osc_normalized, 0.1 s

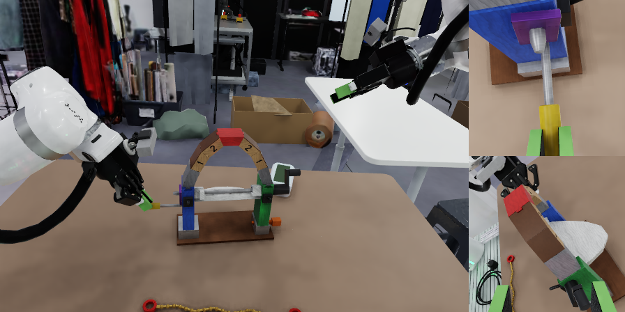R 603 -237 360, -10 89 -44, 85 -16 -51, 60. L 498 190 114, 12 -49 -86, -99 -12 -7, 14. Camera -115 16 593, 87 -3 -49, -1 -100 6

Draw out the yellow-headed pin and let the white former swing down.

[0.000, 0.000, 0.000, 0.000, 0.000, 0.000, -0.37, -0.005, 0.010, 0.003, 0.000, 0.000, 0.000, 1.00]
